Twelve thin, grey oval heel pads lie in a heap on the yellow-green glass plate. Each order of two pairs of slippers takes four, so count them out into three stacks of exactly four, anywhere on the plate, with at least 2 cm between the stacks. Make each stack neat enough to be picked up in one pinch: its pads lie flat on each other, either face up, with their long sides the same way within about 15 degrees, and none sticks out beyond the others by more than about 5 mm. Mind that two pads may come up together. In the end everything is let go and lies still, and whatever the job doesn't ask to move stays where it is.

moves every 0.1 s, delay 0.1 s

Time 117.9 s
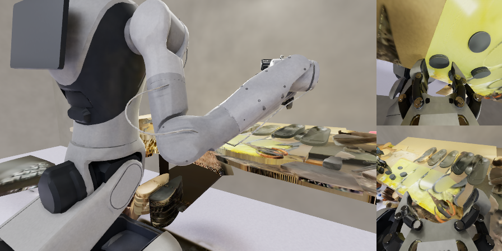C510 R574510432517532593598506480127e495529357 L478557515504600500600496500056e413447512

L509474506502513500500
L513482508503516500500e517477486
L516491508503516500500e524482482
L515495514504517500500
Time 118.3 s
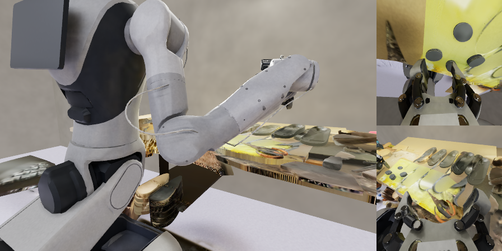C510 R574510432517532593598506480127e495529357 L484548516505600501597495476056e417440508

L516499514503516500500
L518500512503516500500
L518501511503516500500
L517502510503516500500
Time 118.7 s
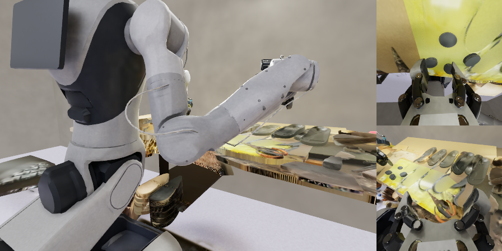C510 R574510432517532593598506480127e495529357 L491547521506600504588496453056e425440503

L517505510503516500500
L516508509503516500500
L512514508503516500500
L508517506502515500500
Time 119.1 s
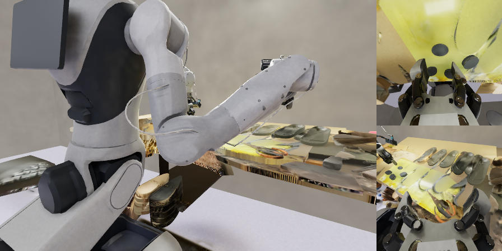C510 R574510432517532593598506480127e495529357 L498550525508599506573498432056e430445499

L503512503501509501500
L501511502
L501511501e497514504
L500513500e496514505
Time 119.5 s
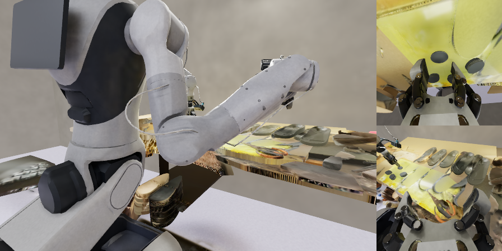C510 R574510432517532593598506480127e495529357 L499555526507599508567501426056e432450498

L501508497
L500506500
L500506501
L500508500
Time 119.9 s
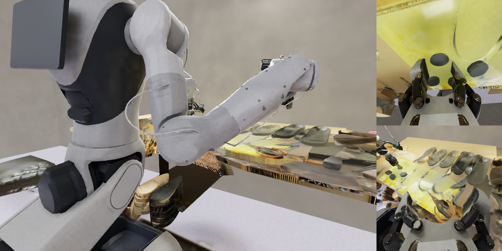C510 R574510432517532593598506480127e495529357 L499557526508599506568500426056e432453498

L500507500
L500506500
L500505501
L500504500e496506504
